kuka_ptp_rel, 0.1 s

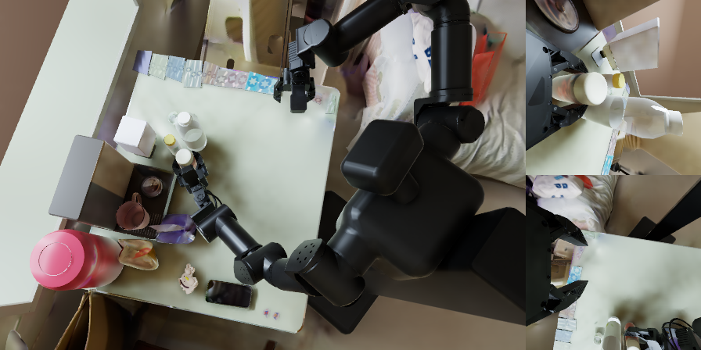R joints 55 -137 -43 -117 -22 19 56, 405 -176 288, 0 0 -100, 76 65 0, 82. L joints -24 15 -22 -46 16 -6 -16, 622 187 65, 83 -36 -43, -40 -92 0, 65. Camera 118 314 1457, 16 -19 -97, -76 -65 0

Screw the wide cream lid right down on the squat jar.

R: GRIP(82.0)
L: PTP_REL {A1 -0.10, A2 0.01, A3 0.00, A4 0.22, A5 0.01, A6 -0.10, A7 -0.11}
L: GRIP(23.5)
